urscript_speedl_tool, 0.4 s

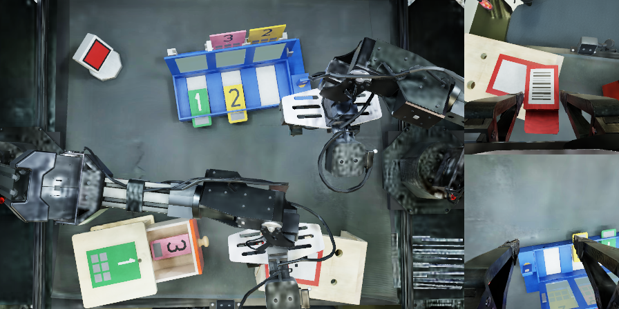R 155 629 72, -6 96 -28, -100 -8 -5, 61. L 95 665 -158, 13 85 -52, -99 7 -13, 44. Camera 853, 2 100 5, 100 -2 0

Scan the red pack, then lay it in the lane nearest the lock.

speedl(in_tool([0.032, 0.111, -0.009, -0.09, 0.49, 0.08]), a=5) # right
rq_move(5) # right
speedl(in_tool([-0.007, 0.065, -0.060, -0.04, -0.48, 0.16]), a=5) # left
rq_move(126) # left
